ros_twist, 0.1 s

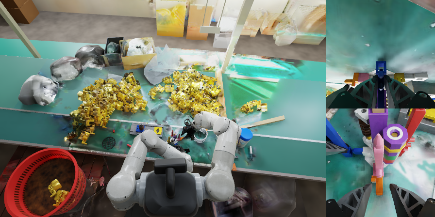R 437 -149 37, -11 49 -87, 98 21 0, 31. L 357 -86 37, 69 15 -71, -21 98 0, 8. Camera -119 31 1310, 54 -2 -84, -5 -100 -1

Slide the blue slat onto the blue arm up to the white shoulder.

right_twist: {linear: {x: -0.005, y: 0.016, z: -0.031}, angular: {x: 0.00, y: 0.00, z: 0.00}}
right_gripper: {position: 0.031}
left_twist: {linear: {x: 0.000, y: 0.000, z: 0.000}, angular: {x: 0.00, y: 0.00, z: 0.00}}
left_gripper: {position: 0.000}
